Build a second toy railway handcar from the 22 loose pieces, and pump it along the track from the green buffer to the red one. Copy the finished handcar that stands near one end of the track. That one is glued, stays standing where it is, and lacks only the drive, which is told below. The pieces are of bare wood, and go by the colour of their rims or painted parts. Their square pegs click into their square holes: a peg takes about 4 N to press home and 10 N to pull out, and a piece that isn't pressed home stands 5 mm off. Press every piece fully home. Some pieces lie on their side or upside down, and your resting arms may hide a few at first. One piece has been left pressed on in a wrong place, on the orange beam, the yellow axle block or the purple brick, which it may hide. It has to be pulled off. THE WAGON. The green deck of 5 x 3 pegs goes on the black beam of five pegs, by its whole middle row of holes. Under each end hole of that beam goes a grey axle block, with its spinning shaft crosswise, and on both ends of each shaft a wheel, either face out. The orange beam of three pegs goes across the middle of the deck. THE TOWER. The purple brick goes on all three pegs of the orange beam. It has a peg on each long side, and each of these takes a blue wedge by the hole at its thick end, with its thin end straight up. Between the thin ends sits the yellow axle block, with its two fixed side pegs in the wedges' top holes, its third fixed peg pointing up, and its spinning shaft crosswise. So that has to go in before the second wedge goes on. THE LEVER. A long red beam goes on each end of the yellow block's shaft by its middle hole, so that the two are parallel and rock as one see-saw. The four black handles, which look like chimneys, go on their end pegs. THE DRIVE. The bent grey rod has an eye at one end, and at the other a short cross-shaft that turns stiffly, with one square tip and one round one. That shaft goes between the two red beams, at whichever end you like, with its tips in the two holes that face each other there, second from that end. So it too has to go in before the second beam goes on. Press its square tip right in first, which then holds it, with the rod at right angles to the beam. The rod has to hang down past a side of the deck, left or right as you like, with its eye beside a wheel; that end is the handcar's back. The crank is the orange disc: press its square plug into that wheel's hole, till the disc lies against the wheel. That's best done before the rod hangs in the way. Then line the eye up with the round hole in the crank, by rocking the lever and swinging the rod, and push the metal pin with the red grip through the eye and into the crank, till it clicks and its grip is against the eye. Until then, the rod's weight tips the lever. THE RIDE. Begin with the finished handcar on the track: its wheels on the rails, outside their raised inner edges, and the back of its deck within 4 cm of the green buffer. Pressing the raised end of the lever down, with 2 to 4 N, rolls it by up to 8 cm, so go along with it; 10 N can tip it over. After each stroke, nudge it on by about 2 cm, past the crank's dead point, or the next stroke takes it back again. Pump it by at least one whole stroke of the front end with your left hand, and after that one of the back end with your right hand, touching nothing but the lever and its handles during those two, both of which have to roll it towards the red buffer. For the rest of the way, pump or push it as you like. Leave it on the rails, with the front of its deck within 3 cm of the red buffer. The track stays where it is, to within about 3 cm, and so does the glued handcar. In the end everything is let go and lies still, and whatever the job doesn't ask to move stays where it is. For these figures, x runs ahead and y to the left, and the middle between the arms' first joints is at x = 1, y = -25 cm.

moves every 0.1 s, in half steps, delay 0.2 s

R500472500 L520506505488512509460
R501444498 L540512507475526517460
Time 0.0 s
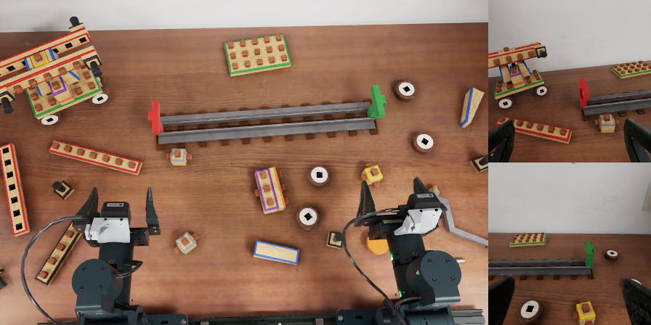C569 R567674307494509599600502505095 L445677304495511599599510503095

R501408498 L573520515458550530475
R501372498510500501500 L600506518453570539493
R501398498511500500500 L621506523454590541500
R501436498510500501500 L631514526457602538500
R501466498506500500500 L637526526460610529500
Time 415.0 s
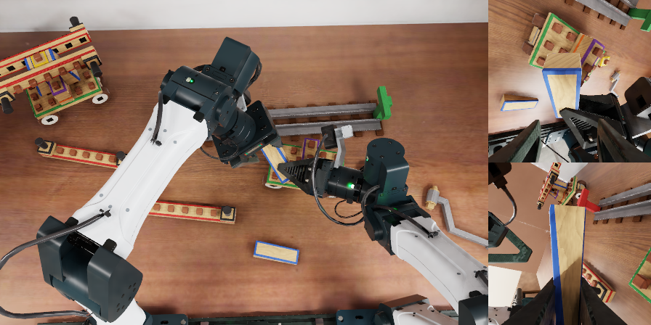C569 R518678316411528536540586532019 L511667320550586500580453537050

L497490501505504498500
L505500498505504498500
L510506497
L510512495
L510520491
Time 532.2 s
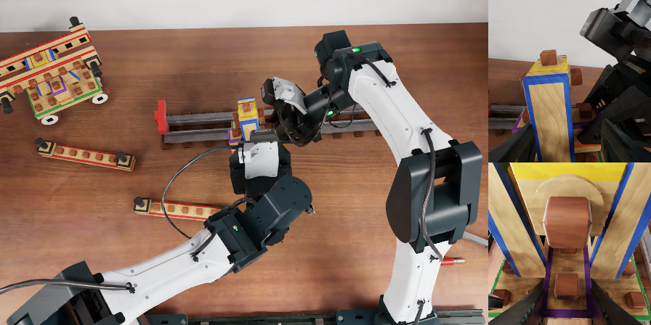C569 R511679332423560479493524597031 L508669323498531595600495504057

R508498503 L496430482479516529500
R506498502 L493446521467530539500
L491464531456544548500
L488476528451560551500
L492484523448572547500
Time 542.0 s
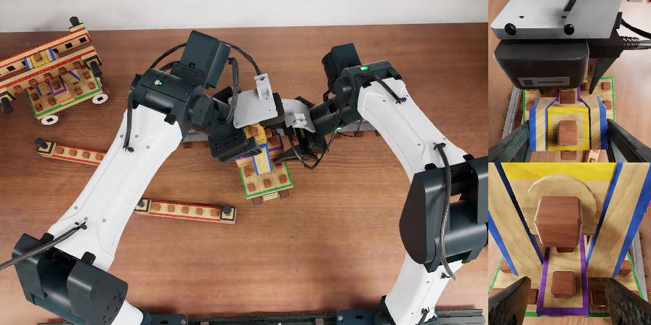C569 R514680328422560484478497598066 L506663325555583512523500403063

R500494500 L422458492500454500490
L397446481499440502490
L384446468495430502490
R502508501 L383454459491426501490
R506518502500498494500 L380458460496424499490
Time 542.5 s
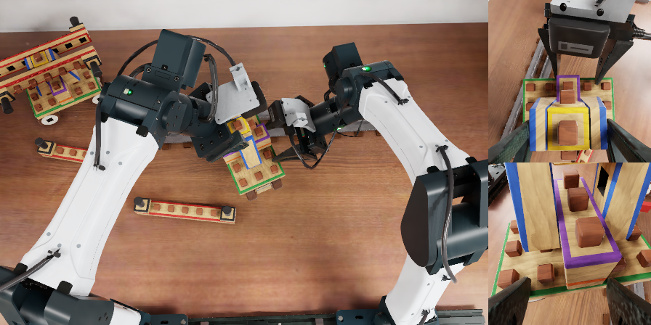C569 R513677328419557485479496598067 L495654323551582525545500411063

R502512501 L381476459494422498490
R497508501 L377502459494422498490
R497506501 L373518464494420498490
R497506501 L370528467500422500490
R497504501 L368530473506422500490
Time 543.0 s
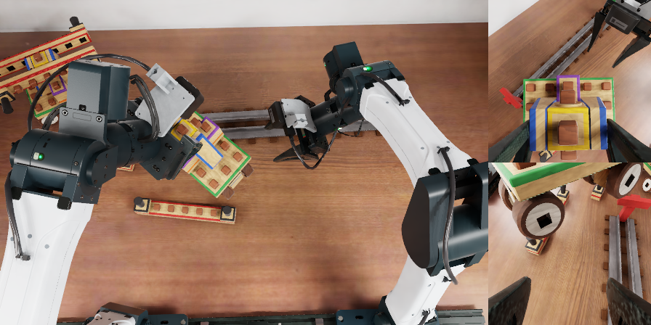C569 R514679328422560485478495597067 L473642315539577550580498440063

L368538471512424502490
R496496501 L369546469514424503490
R497494501 L370554465514426503490
R497494501 L369560463514426503490
R497496501 L373566458515428505490
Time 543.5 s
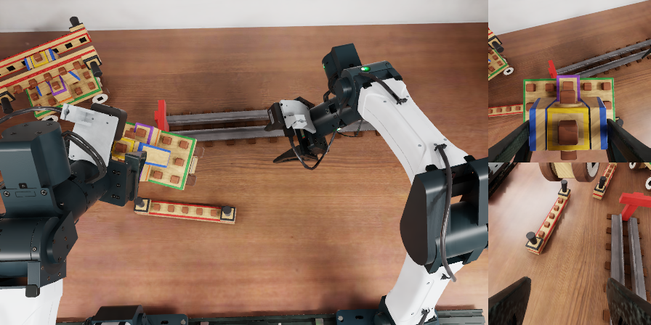C569 R514680328422560484477496597067 L450644309514566573598500482063

R499496502 L376568455516428508490
R499498502 L381570448516428508490
L382570444517426506490
L389568440515428505490
L398564439516432503490
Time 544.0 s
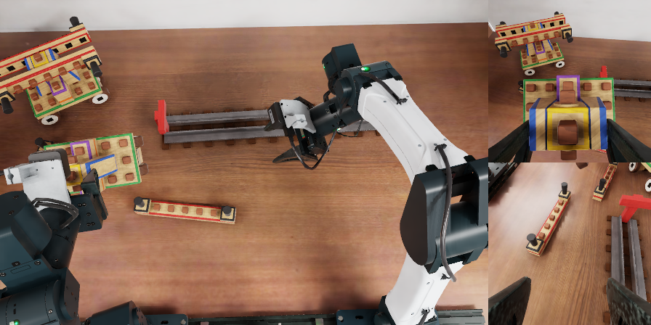C569 R513680328421559484477496597067 L429652300479550584597500524063

L426548457508450503490
L452538473500466500490
R523482508 L469526487496480501490
R547466512 L474522491496484501490
R530478504503500491500 L475522493495484502490
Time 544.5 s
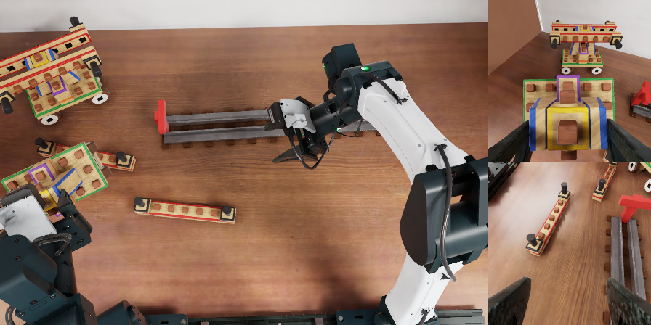C569 R514679327421559483477498597067 L420657294459542581589497546063

R503502491505498479500 L475522493495486502490
R447546463504500470500 L477520492495488502490
R407572444502506465500 L483514494495490502490
R388586419495518466500 L489506496497494501490
R390584413494530468500 L494502498
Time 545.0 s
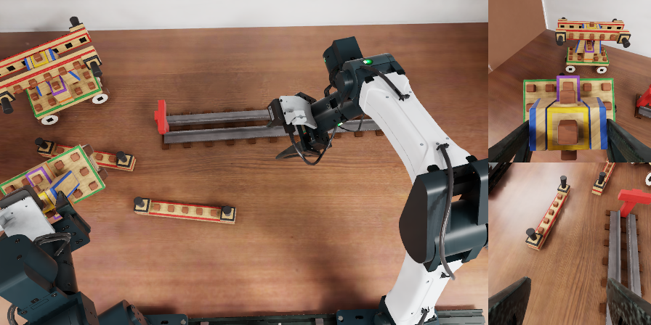C569 R509682327427566485475494597067 L417659293455543578586498550063

R395576417493542477500
R396572421491550484500
R400566429487554494500
R402564436485558499500
R419566459485550499500
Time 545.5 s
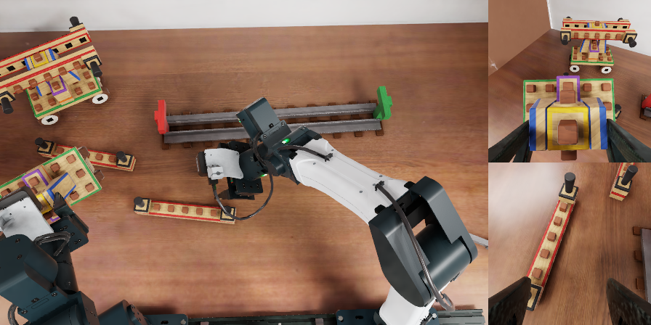C569 R479698311430571497487491599067 L417659293454543578586499551063

R437580474482542496500
R465590492482532490500
R479578499488524487500
R490544505494516492500
R492512510503512497500
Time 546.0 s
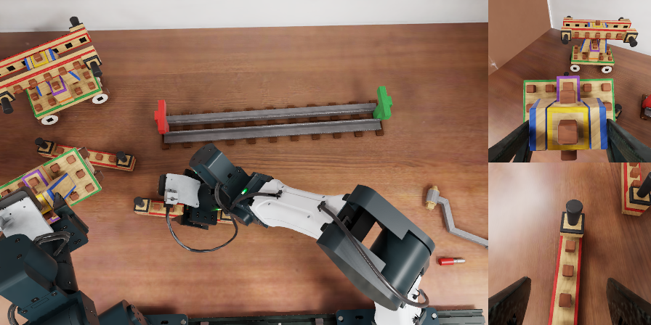C569 R464711304429570505505498600067 L416660293454544577586499552063

R492492512506508500500
R492490510506506500500
R493490508506506502500
R496494505504506499500
R497496503
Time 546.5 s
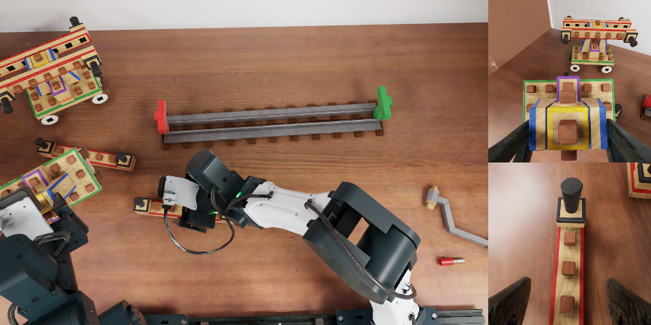C569 R463713305430571507508498600067 L416660293454544577586499552063

R499496502
R499496502
R501496503
R499494502
R500494500
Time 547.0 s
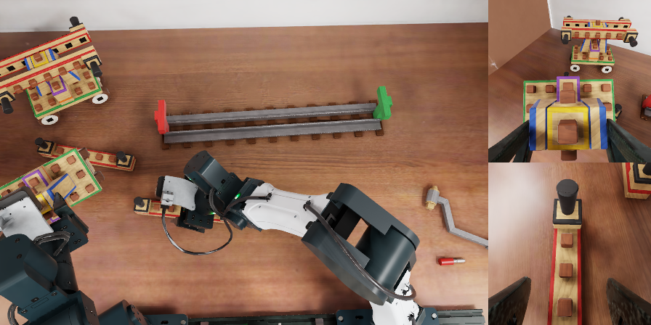C569 R463713305431572510511497599067 L416660293454544577586499552063

R500494500
R500494500
R500494500
R500496500
R500496500
R500496500
R500496500
R500496500
R500496500
R500496500
R500496500
R500496500
R500496500
R487506500
R477516498
R477516498
R477528498
R484546499495500496500
R484554499496502494500
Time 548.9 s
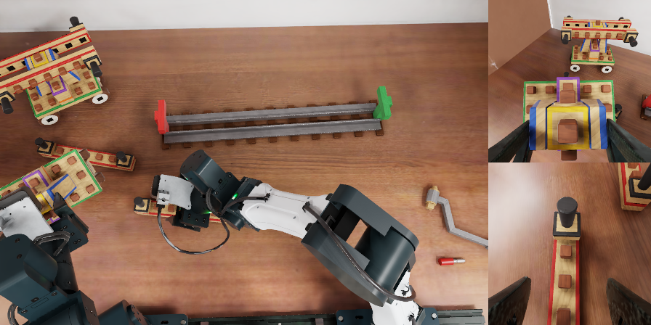C569 R460710305428569510510495599067 L416660293454544577586499552063

R489554496494502494500
R489550496494502494500
R487548500496502494500
R487548500496502494500
R489550496496502492500
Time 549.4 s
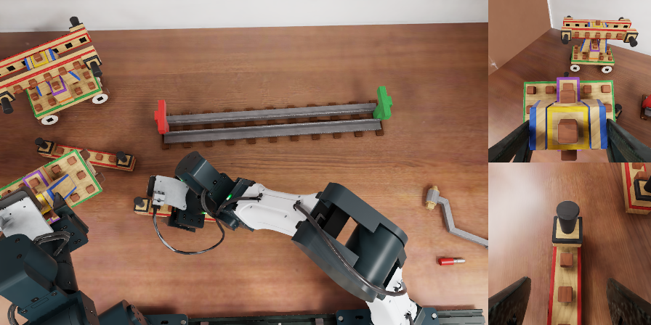C569 R457713306428569510510496599067 L416660293454544577586499552063

R491550497496502492500
R494546498498502495500
R498544499498502495500
R501542498496502492500
R503544497494502492500
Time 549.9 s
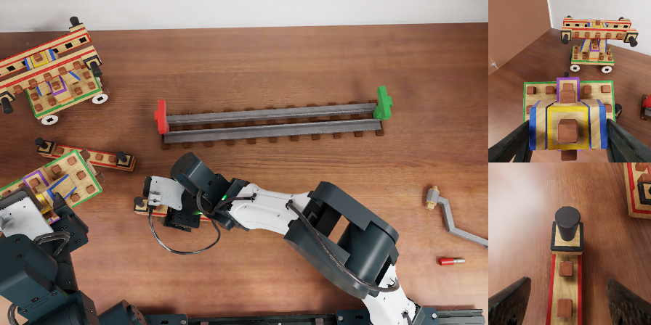C569 R455714306427568510509495599067 L416660293454544577586499552063

R503544497494502492500
R503546497494502492500
R506538496496502492500
R503520499
R500504500
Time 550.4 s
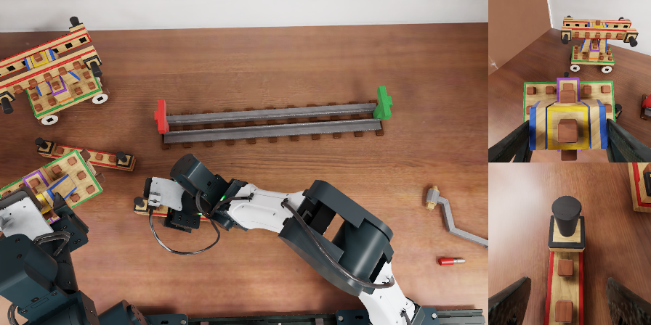C569 R455719306430571509510497599067 L416660293454544577586499552063

hold
hold
R500502500500500500460
R498500499500500500460
R498500499500500500460
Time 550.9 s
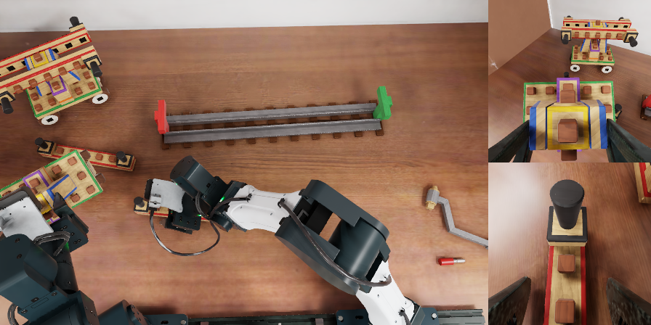C569 R455719306430571509510497599047 L416660293454544577586499552063

R500500500500500500469
R500500500500500500470
R500500500500500500470
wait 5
R500472500
R500444500
R513406517490514511490
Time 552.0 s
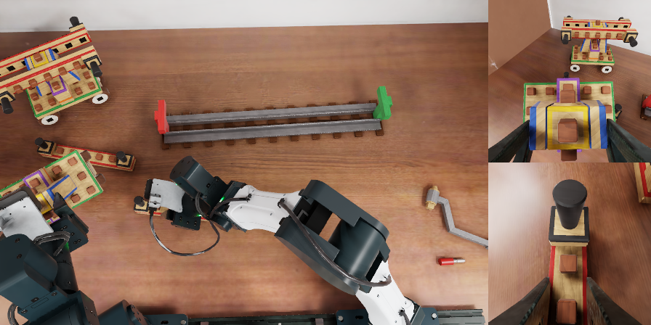C569 R455719306430571509510497599031 L416660293454544577586499552063

R524370536479530524490
R542352561462550542490
R567360576446564551490
R591388574430568556490 L525496513492514499490
R600410558419566556490 L550494528486530497490
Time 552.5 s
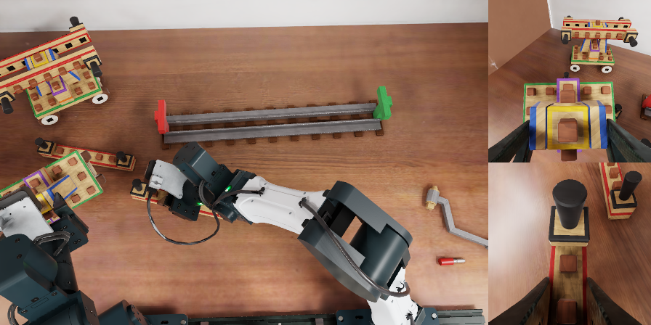C569 R459701314423562516530513595031 L416660293454544577586499552063

R605414539411558560490 L582484533477550498490
R606408531410554564490 L601458533478562501490
R612404518410548570490 L612440526483568505490
R619406510407544572490 L615438521485572505490
R626414491403536572490 L616452513483572507490
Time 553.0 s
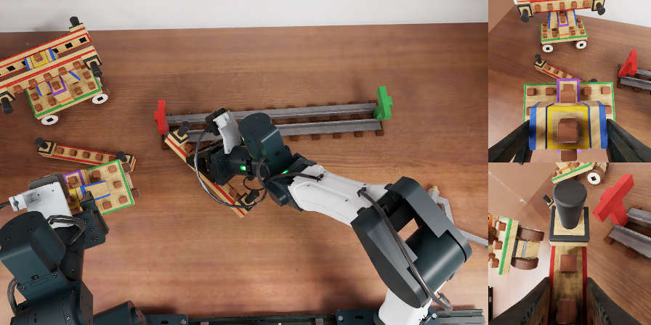C569 R478687328412538529548566558031 L432662297480561577597501524063

R626418480402530576490 L614462506481574506490
R619426461406520575490 L614468502480574508490
R613438448407512572490 L613472499481574506490
R586456437416504560490 L617476498483576507490
R560464432427500551490 L618480497483576507490
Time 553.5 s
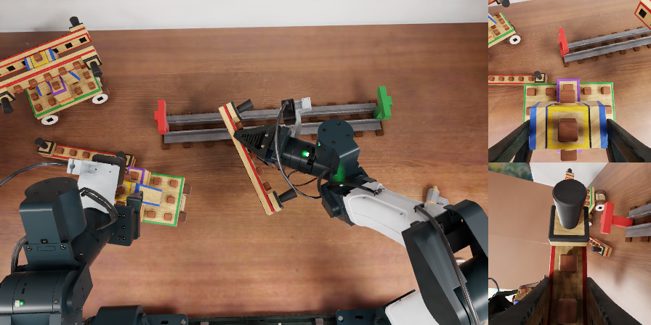C569 R502671328408511538514599505031 L455659298515575565597502475063

R520476437450498533490 L619486493481576506490
R495488447467498520490 L620490491482574504490
R493492466484500509490 L620496491484570503490
R500492477494502506490 L622496490487566502490
R510490489 L611490503489550500490
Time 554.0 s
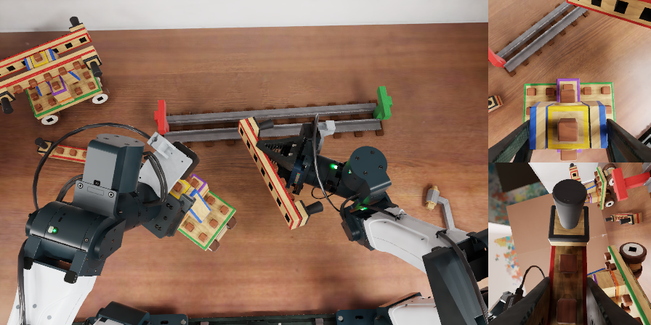C569 R505668319406503535493596473031 L478661299536585537575497434063

R510492489 L601488514494536500490
R511492487 L578484519496520499490
R511494487 L561480519501510496490
R508492490 L535478510
R504496495 L516480501
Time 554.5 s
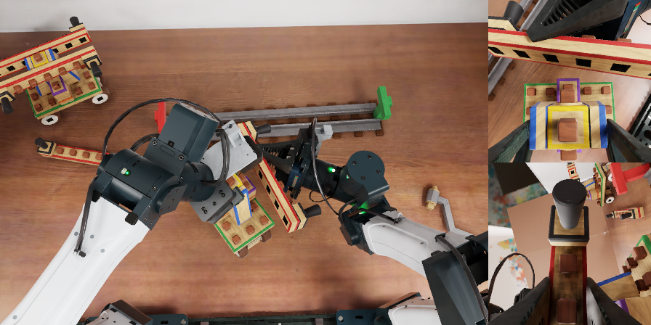C569 R506667318407502537491596472031 L497662303542588523557494418063

L506482496
L506482496
L506482496
L506482494
L505488493
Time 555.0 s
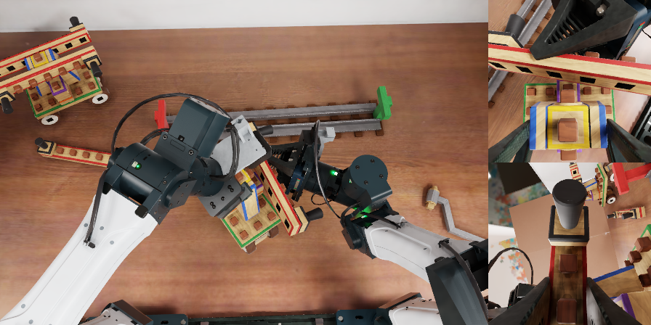C569 R507667318407502537491596473031 L498661304543587524557494418063

L502494494
L499498496
hold
hold
hold
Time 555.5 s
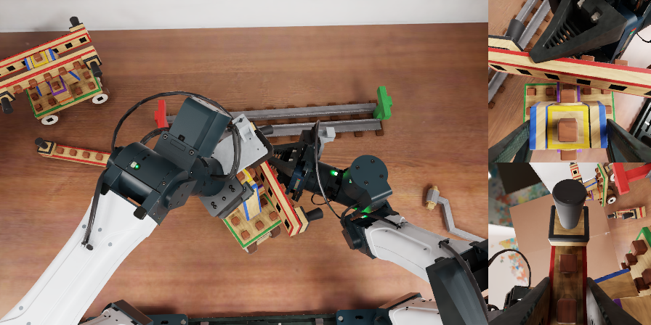C569 R507667317407502537491596473031 L499660303543587524557494418063

R496502499501500504490
R494502500500500511490
R491514501496500511490
R492534506487500508490
R492538506483500505490
R494532506486500504490
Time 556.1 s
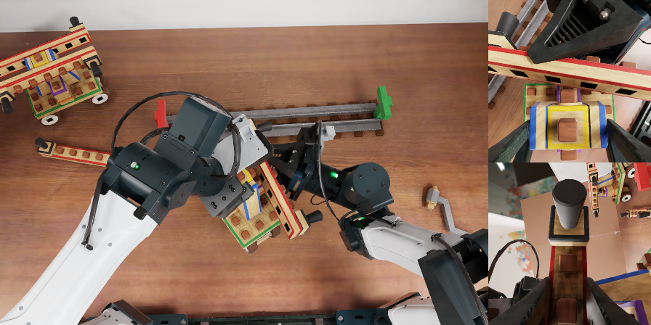C569 R506664316407492537484597480031 L499660303543587524557494418063

R493524508487500502490
R492520512487500500490
R491516514490500499490
R490512516492500499490
R489508519492500499490
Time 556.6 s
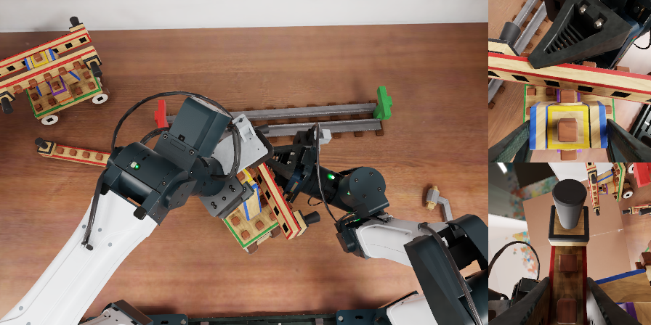C569 R505665316407491537481596477031 L499660303543587524557494418063

R486504521494500500490
R488502521
R489502519
R492504518
R492504518
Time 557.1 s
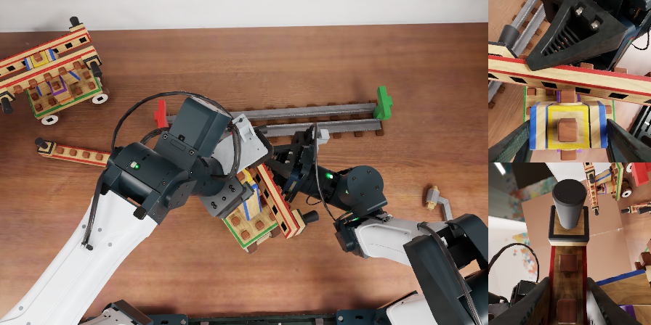C569 R504665317407491537481595475031 L499660303543587524557494418063

R492504518
R492504518
R494504513
R497504508
R499502504
hold
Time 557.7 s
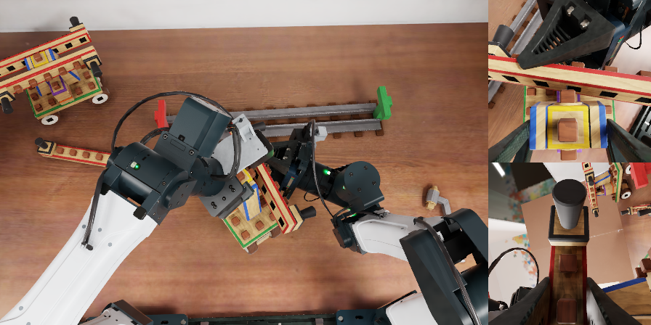C569 R503666319407492537481595474031 L499660303543587524557494418063

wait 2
R497498501
R497494503
R494490504
R494488504
R494484504
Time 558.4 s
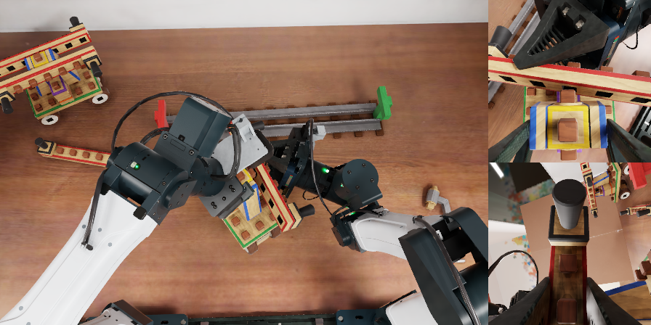C569 R503666320407493537482594473031 L499660303543587524557494418063

R494482506
R494478506
R494476506506502502490
R494476504506502502490 L504500495
R497476503508502503490 L506500496
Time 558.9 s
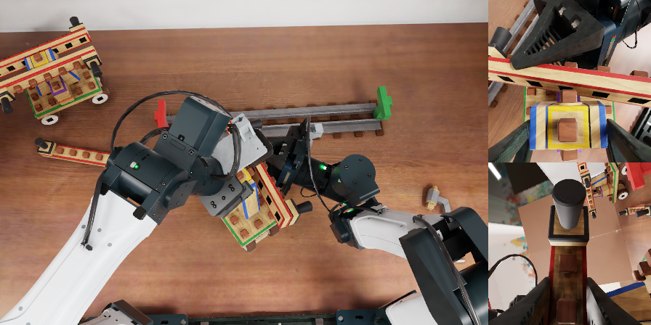C569 R502666321407495537483594471031 L498660304542587525558496419063

R497474501509502503490 L506500494
R499474502509502503490 L506500494
R497474501509502503490 L506500494
R497474501509502503490 L506500494
R499476502508502503490 L506500494
R499478502508502503490 L508502494
R500478500508502503490 L508502494
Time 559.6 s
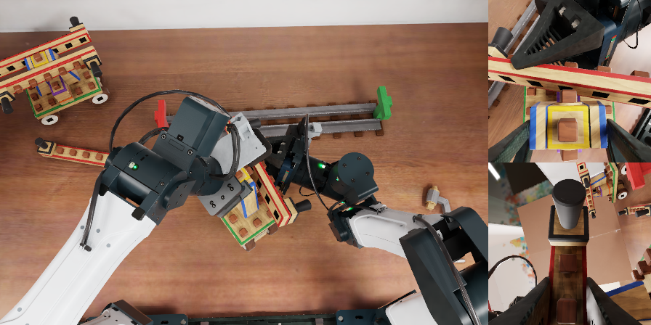C569 R501666321407495536483594471031 L498660304541587526559496419063

R500478500508502503490 L508502494
R500476500508502503490 L508502494
R500476500506502502490 L508502494
R500474500506502502490 L508504494
R499472502507502505490 L508504494
R499470502507502505490 L508504496
